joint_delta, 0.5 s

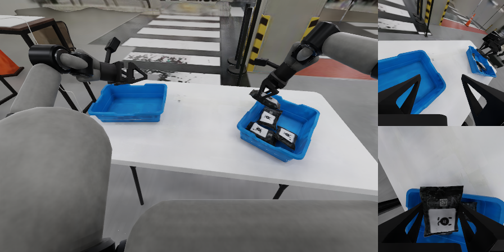R joints -62 46 -46 -80 21 53 -71, 579 -232 149, 6 41 -91, 80 -57 -21, 70. L joints -18 48 13 -110 57 66 -37, 595 250 213, 56 -68 -47, -55 -74 39, 89. Torso joints 520. Base. Camera 63 59 501, 70 0 -72, 0 -100 1

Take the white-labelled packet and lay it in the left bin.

R500471532478556529522490 L523488509493511471475500 B500500500
